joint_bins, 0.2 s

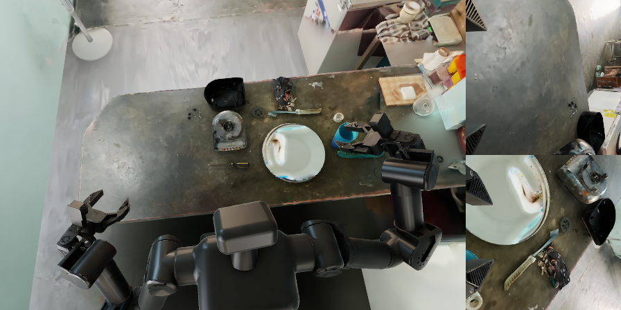R joints 17 -63 -54 -127 -20 63 84, 383 -416 197, 49 47 -73, 74 -67 7, 66. L joints 26 25 74 -151 7 73 -87, 267 441 137, 74 -32 -59, -38 -93 2, 103. Camera 52 13 1136, 30 -2 -95, -10 -99 -2

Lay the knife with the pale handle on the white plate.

104 58 196 190 76 65 102 109 128 128 128 128 128 128 128 255
